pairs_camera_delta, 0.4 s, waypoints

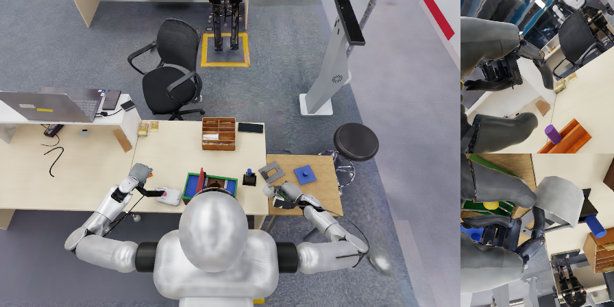R 222 204 1328, -58 39 71, -33 -91 23, 1, tips 40 135 90, 40 141 113, 15 109 55, -1 115 59, -24 114 57. L -424 116 1346, -26 12 96, -47 85 -24, 38, tips 42 -118 96, 45 -153 129, 17 -105 64, 1 -110 63, -23 -110 63. Camera 1402, 0 -48 -88

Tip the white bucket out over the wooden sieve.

R: position x=-16 y=+15 z=+30 rotation rx=+11.7 ry=+8.3 rz=-10.5 grip=-1 thumb thumb_x=+0 thumb_y=+0 thumb_z=+1 index index_x=+0 index_y=+0 index_z=+0 little little_x=+0 little_y=+0 little_z=+0 | L: position x=+0 y=+0 z=+0 grip=+3 thumb thumb_x=+0 thumb_y=+0 thumb_z=-1 index index_x=+0 index_y=+1 index_z=+0 ring ring_x=+0 ring_y=+0 ring_z=+0
